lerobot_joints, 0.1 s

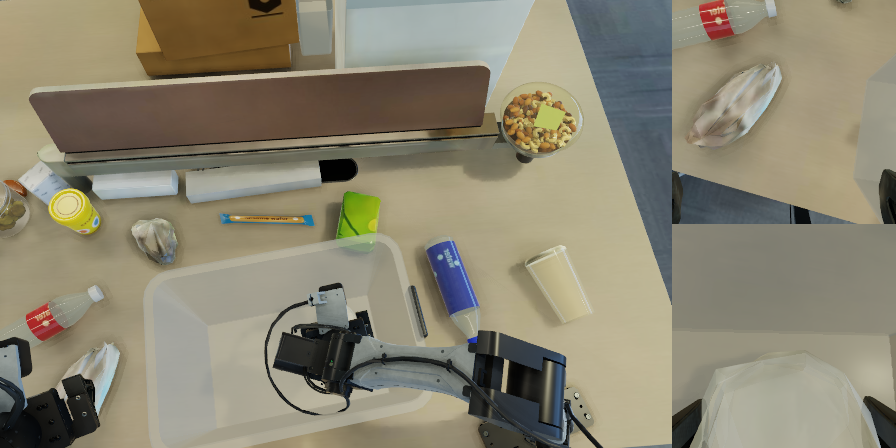R joints 56 115 73 -39 34 59, 292 -41 23, 54 -20 -82, -14 -98 15, 76. L joints 13 76 98 -85 5 12, 269 358 302, 46 1 -89, 1 -100 -1, 98. Camera 112 30 951, 37 -14 -92, -35 -94 0
{"right_j1.pos": 56.3, "right_j2.pos": 114.8, "right_j3.pos": 72.6, "right_j4.pos": -38.8, "right_j5.pos": 34.1, "right_j6.pos": 59.4, "right_grip.pos": 77, "left_j1.pos": 13.1, "left_j2.pos": 76.5, "left_j3.pos": 98.0, "left_j4.pos": -84.8, "left_j5.pos": 5.0, "left_j6.pos": 11.7, "left_grip.pos": 100}

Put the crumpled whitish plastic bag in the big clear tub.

{"right_j1.pos": 56.3, "right_j2.pos": 114.7, "right_j3.pos": 72.4, "right_j4.pos": -38.6, "right_j5.pos": 34.1, "right_j6.pos": 59.4, "right_grip.pos": 37, "left_j1.pos": 13.1, "left_j2.pos": 76.5, "left_j3.pos": 98.0, "left_j4.pos": -84.8, "left_j5.pos": 5.0, "left_j6.pos": 11.7, "left_grip.pos": 100}
